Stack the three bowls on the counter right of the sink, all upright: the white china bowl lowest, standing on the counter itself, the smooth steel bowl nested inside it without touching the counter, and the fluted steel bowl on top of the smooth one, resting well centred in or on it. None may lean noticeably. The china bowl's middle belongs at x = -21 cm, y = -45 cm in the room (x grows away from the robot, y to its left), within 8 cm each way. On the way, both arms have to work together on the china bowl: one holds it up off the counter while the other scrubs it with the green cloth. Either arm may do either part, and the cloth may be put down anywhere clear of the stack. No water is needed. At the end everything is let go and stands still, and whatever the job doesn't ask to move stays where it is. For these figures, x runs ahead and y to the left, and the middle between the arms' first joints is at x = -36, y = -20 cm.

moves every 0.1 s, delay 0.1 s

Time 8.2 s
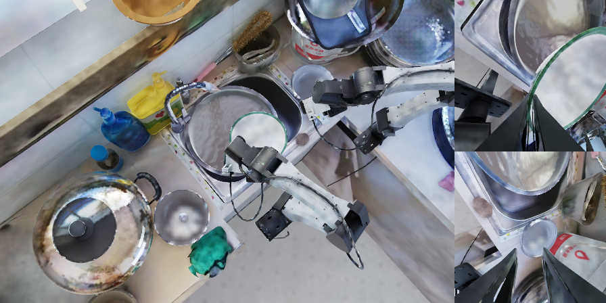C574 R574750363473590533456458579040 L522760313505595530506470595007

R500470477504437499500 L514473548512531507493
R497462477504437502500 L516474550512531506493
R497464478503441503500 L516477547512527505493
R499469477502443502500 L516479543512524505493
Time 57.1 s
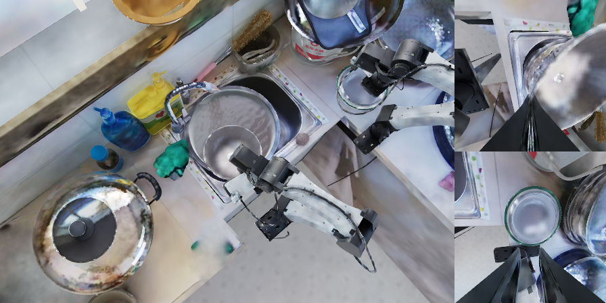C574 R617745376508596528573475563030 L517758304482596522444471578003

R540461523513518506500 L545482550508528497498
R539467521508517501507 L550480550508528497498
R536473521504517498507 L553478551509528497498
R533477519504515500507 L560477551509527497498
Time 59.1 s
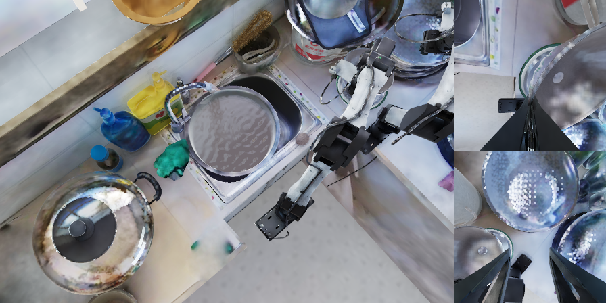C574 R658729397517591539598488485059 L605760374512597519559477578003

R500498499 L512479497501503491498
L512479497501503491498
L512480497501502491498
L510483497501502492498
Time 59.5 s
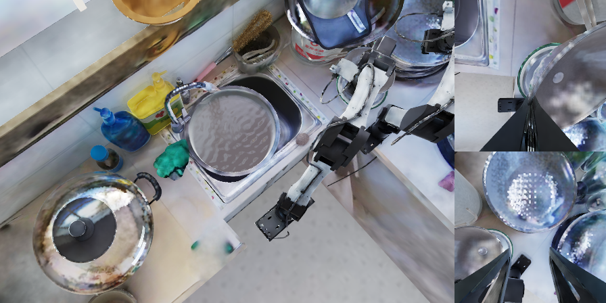C574 R658728397518590540598487485059 L605758375514597520559476577003

L507486496500502494498
L505488497501501495498
L502489499502500497498
L500492499
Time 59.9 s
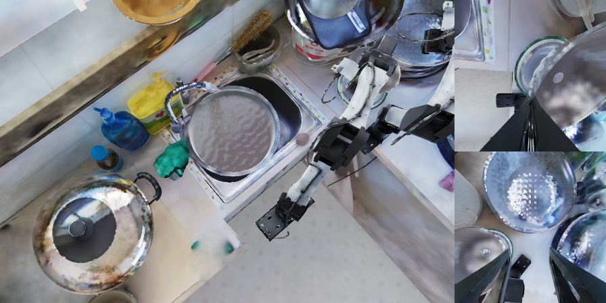C574 R658728397518590540598487485059 L608756374519596518559474576003

L499494500
L499497500
hold
L500503501
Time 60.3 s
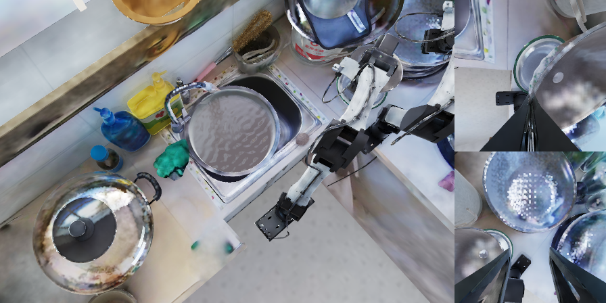C574 R658728397518590540598487485059 L608754374520596520559472576003

L500503501
L499503500
L499503500
L500503499
L500503499
L500503499
L500503499
L497512493
L493522487498500500498
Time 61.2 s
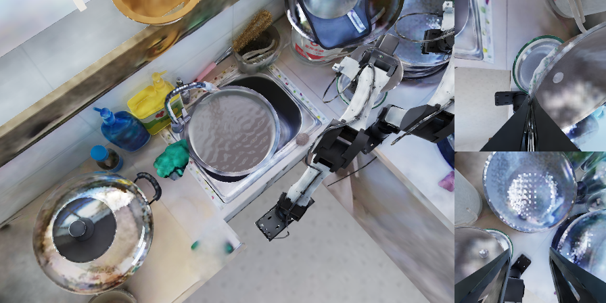C574 R658728397518590540598487485059 L608755374521595521558470576003

L492531485
L494532488499500499498
L497526494
L498521495
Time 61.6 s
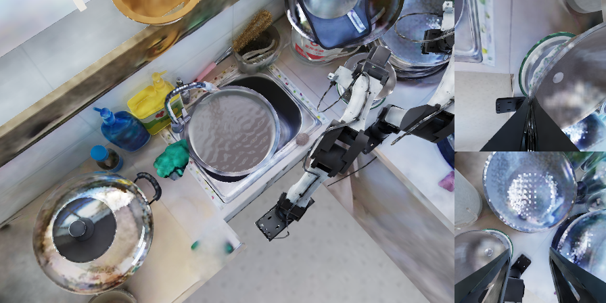C574 R658728397518590540598487485059 L606766371521596521558471576003

L501514501501500499498
L503512505
L502509502
L500507500
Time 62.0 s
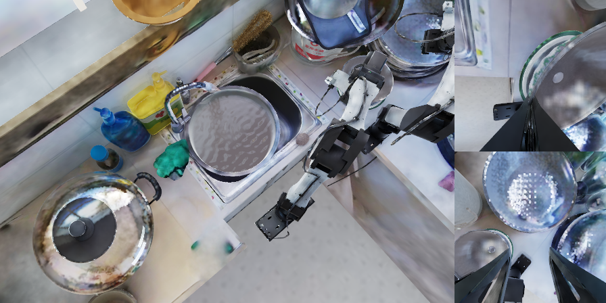C574 R658728397518590540598487485059 L607769372522595523558469575003

L499507499
L499507499
L499507499
L499507499
L500507499
L500507499
L500507499
L499507499
L499505499
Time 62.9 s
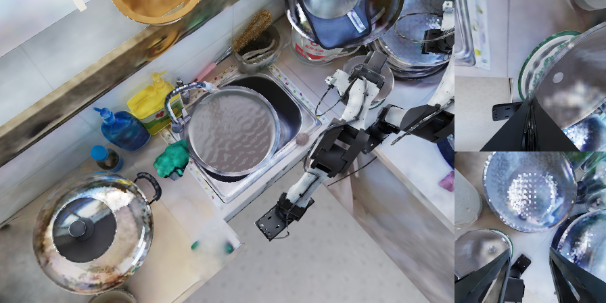C574 R658728397518590540598487485059 L608770372522595522558469575003

L499504499
L499502500
hold
L499500500500500500520
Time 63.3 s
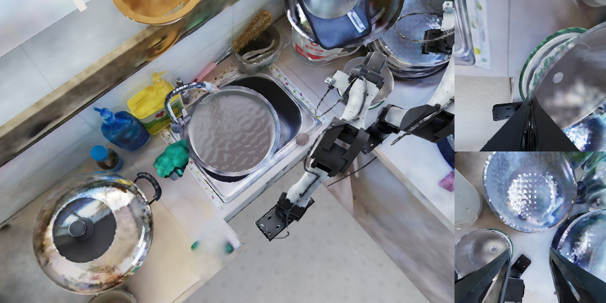C574 R658728397518590540598487485059 L608771372523595521558469576003

L499499501500500500520
L499499500500500500533
L499498501500500500521
L501482504503500499510
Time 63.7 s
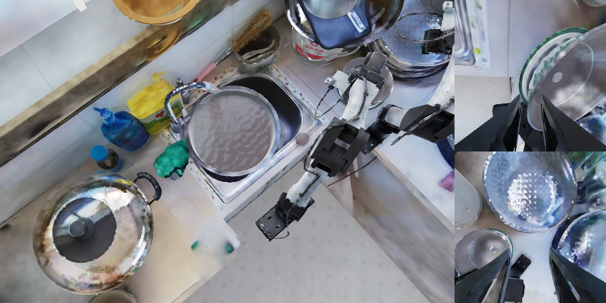C574 R658728397518590540598487485059 L608771372523595521558469576036

L503465508505500497500
L502450507505500497500
L501439507506500497500
L497437502506500497500
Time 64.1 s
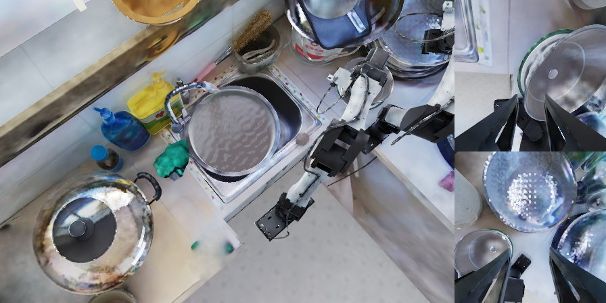C574 R658728397518590540598487485059 L608764372522595521558470576041

L494438500506500497500
L476453485506500501507
L460465471507500503507
L440471459509499506508
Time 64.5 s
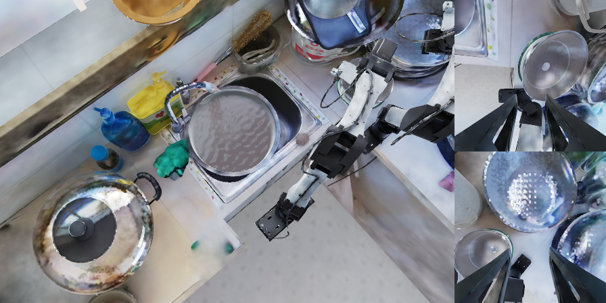C574 R658728397518590540598487485059 L605752368522595521558470575046

L429472455511498508505
L429472458514498508507
L432474460514498509505
L447480471512499508505
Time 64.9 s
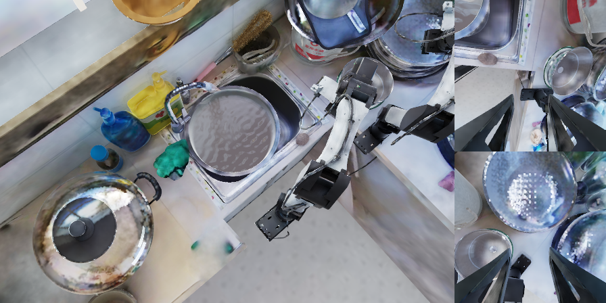C574 R658728397518590540598487485059 L584745353516594530558467574056

L460486479508500507500
L475494488504501506500
L485498493502501505500
L491498496501501503500
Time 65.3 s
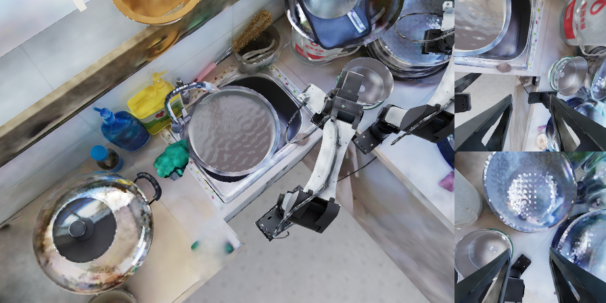C574 R658728397518590540598487485059 L574741347512592537559463572059

L492497497
L492496497
L493496497
L494496497
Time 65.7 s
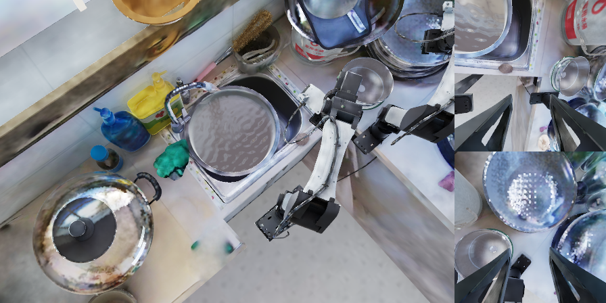C574 R658728397518590540598487485059 L573741346511592537560464571059

L496497498
L497499499
hold
hold
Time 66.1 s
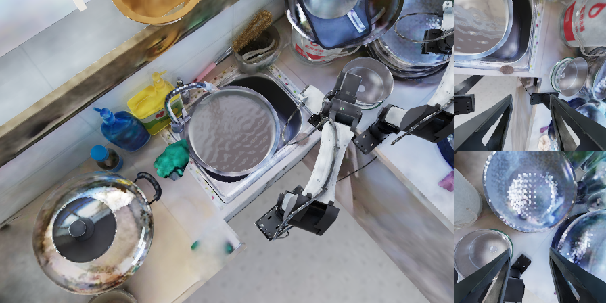C574 R658728397518590540598487485059 L572740346511592538560463571060

hold
hold
hold
hold
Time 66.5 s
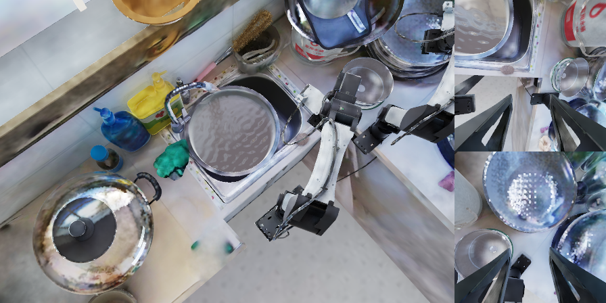C574 R658728397518590540598487485059 L572740346511592538560464571059

hold
hold
hold
hold
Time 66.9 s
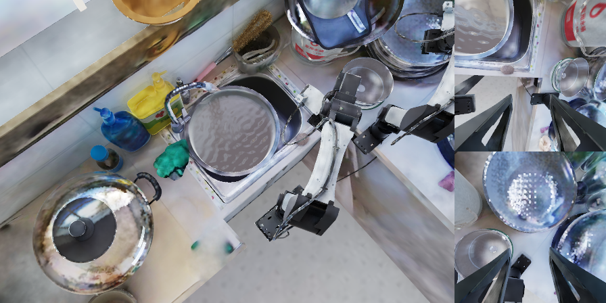C574 R658728397518590540598487485059 L571740346510592538560464571060

hold
hold
hold
hold
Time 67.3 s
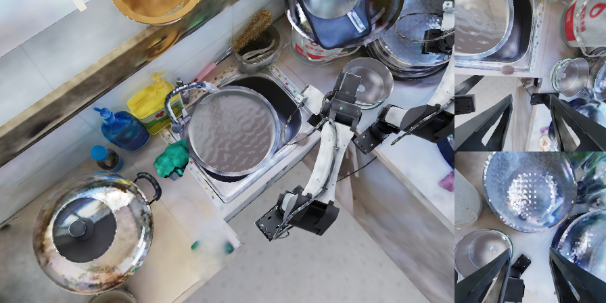C574 R658728397518590540598487485059 L571740346510592538560464571059

done
